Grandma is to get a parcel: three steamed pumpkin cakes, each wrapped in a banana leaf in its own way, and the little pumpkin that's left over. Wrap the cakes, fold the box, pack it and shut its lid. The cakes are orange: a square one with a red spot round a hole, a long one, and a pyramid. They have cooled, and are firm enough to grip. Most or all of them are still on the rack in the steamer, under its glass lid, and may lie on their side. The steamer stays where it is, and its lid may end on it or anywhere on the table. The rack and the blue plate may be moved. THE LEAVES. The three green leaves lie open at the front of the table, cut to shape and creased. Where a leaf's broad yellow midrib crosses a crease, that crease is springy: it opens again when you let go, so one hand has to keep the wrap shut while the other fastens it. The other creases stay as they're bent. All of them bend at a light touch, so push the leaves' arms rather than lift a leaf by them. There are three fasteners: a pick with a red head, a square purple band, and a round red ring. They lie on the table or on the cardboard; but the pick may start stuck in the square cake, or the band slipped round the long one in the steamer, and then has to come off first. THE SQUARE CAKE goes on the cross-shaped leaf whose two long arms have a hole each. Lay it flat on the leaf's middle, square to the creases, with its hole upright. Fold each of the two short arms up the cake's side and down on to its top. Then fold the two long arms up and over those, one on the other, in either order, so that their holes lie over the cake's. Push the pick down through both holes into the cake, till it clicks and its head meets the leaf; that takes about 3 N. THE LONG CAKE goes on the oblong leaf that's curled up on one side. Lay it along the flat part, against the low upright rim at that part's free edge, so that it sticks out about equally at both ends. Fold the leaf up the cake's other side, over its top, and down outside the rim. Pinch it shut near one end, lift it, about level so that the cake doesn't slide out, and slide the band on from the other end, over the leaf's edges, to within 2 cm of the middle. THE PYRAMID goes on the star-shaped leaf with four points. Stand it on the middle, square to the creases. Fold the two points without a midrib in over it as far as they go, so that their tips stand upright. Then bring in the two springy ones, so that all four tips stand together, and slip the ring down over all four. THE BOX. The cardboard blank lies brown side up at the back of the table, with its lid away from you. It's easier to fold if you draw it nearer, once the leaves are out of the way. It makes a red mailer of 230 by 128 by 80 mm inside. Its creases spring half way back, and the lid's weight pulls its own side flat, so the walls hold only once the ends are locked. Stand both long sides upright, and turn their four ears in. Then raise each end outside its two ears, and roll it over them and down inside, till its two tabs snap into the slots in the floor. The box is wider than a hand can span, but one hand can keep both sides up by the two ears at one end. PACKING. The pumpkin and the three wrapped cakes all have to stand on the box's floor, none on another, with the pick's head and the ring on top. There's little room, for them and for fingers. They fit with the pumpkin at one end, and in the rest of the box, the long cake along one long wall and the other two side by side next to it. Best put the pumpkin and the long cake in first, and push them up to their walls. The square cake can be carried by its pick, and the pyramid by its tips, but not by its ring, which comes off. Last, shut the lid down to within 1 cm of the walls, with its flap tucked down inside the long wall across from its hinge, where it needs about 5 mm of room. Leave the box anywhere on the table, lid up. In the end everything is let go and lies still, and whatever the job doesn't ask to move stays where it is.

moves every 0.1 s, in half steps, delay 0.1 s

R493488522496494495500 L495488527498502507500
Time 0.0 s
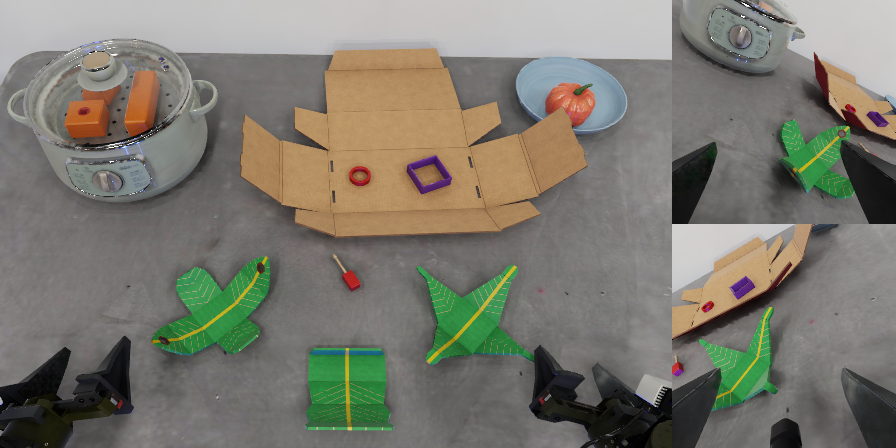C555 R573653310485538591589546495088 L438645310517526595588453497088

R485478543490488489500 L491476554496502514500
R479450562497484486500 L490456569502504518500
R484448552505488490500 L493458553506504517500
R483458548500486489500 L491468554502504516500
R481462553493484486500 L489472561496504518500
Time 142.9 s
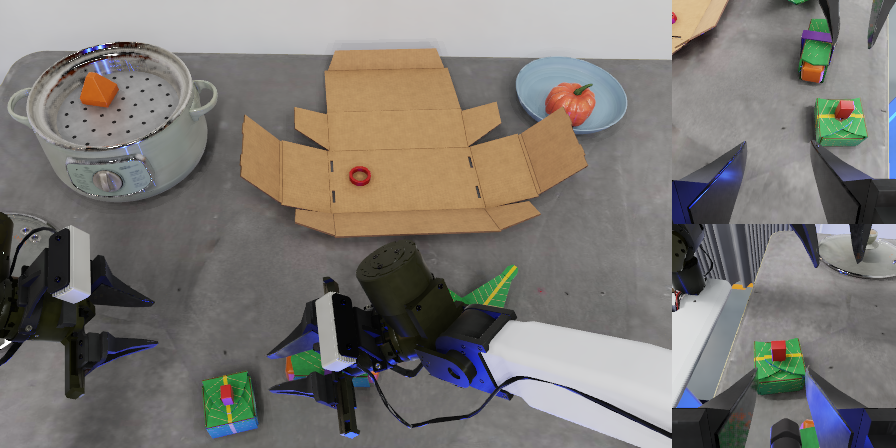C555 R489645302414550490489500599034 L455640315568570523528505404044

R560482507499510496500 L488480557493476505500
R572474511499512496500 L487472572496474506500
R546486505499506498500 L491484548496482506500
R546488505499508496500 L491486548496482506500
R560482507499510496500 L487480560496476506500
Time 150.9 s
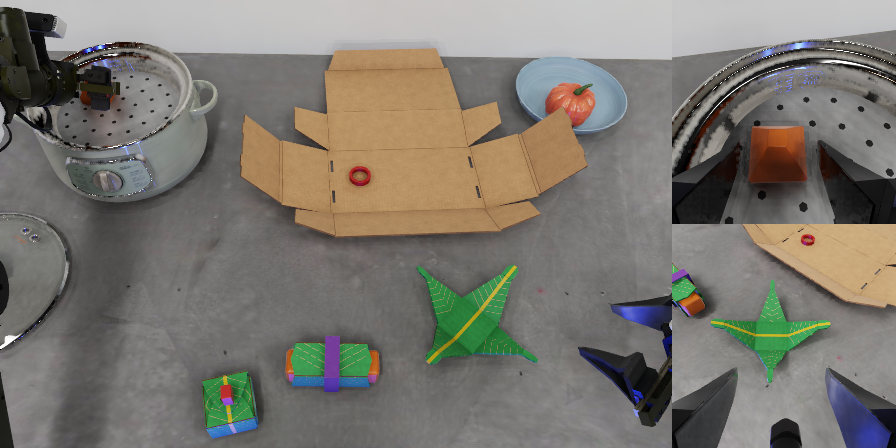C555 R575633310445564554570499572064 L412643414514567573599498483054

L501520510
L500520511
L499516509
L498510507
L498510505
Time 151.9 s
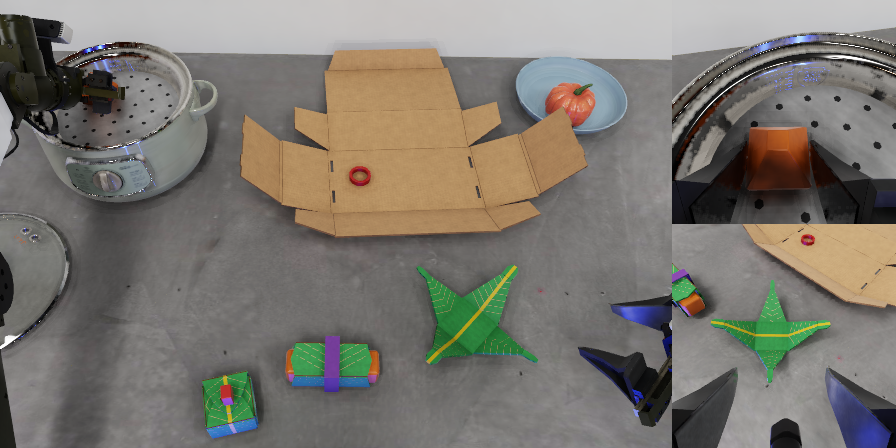C555 R575633310445564554570499572064 L412646415514566574599499483043

L499510503
L499508503
L499508503
L499510503
L499510503
L499508503
L499510503
L499510503
L499508503
L499510503
L496510501
L497508503
L499510503
L498510501
L499510503
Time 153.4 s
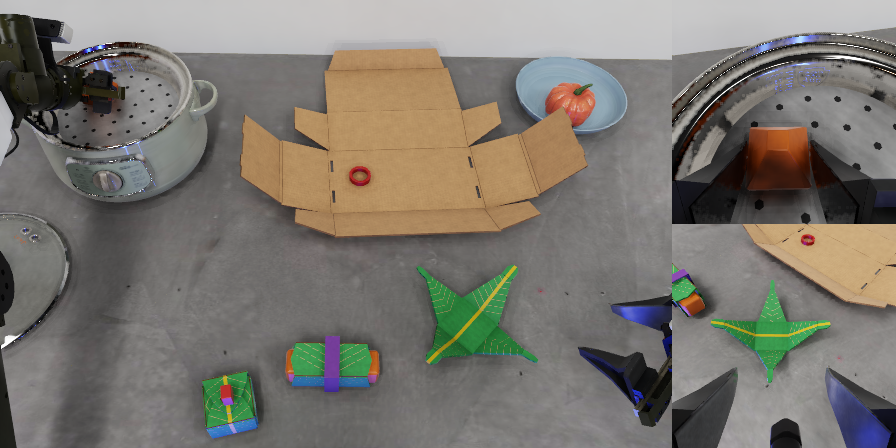C555 R575633310445564554570499572064 L412646415513566574599499483043

L498510501
L498510501
L498510501
L498510501
L498508501
L498510501
L498510501
L498510501
L498510501
L498510501
L498484501
L498460501
L511430494511500500490
L525414487518502498490
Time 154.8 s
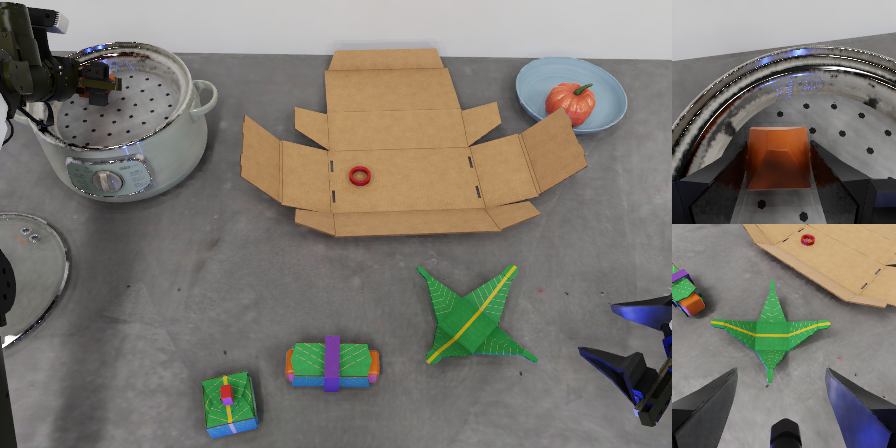C555 R575633310445564554570499572064 L412641415513567573599499483043

L548436479516506498490
L564462476511508500490
L570488471504508501490
L545496482
L538490482505504502490
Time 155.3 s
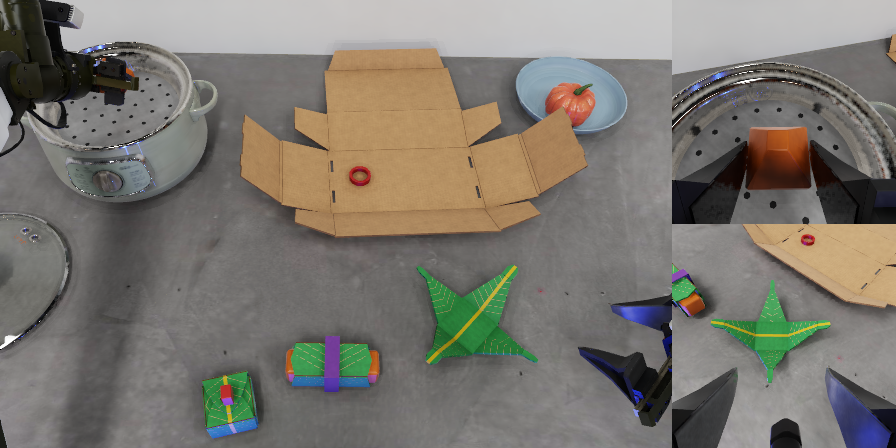C555 R575633310445564554570499572064 L425633407519563575597499477043

L545488476505504502490
L561490468505506502490
L547488484505506502490
L541488484505504502490
L546490475503504503490
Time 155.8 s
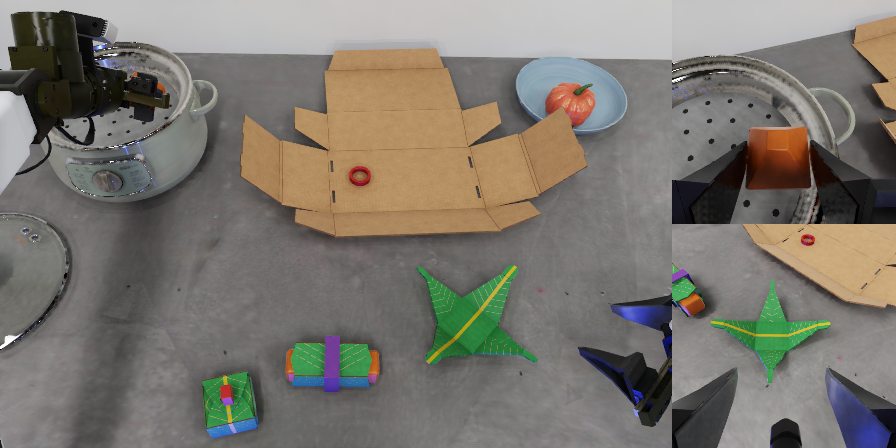C555 R575633310445564554570499572064 L437633400523564574596499471043

L561490468503506501490
L545486482504504501490
L540490482504504501490
L546492475505504502490
L565492467503506501490
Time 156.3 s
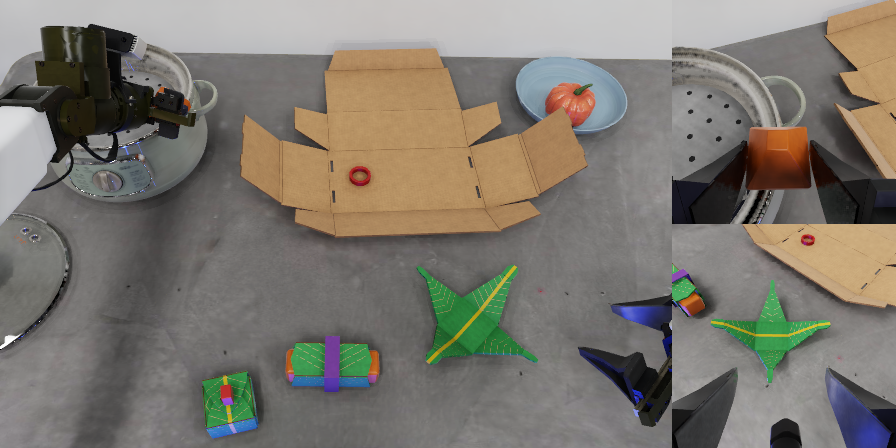C555 R575633310445564554570499572064 L448634392526565571594499466043

L545486482504504501490
L538488482504504501490
L545492476504504501490
L565492469503506501490
L547488482504504501490
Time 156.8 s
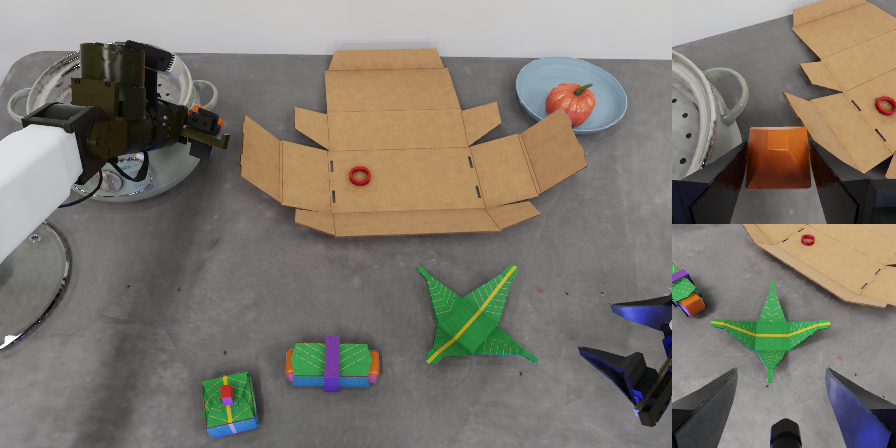C555 R575633310445564554570499572064 L461634384531566569592499460043

L540490482504502501490
L546492475504504501490
L565492467504506501490
L544488480
L538490482504502501490
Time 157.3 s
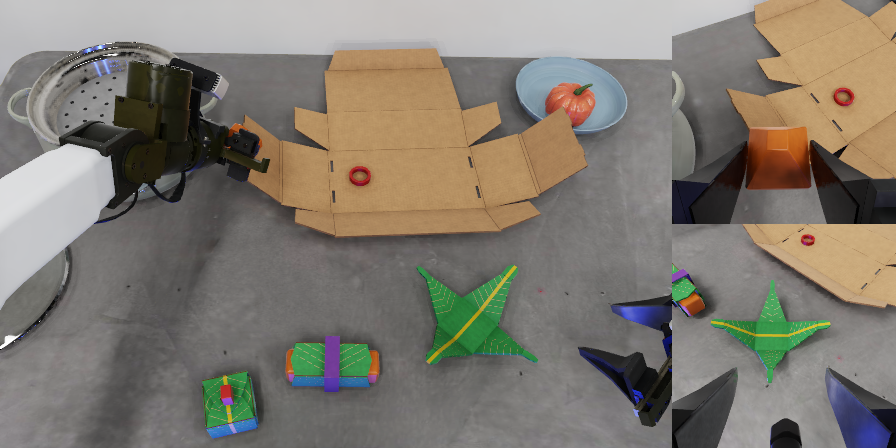C555 R575633310445564554570499572064 L475634376535567566589499454043

L546494475503504501490
L565496467503508501490
L543494479
L538498480504502499490
L546500473504502499490
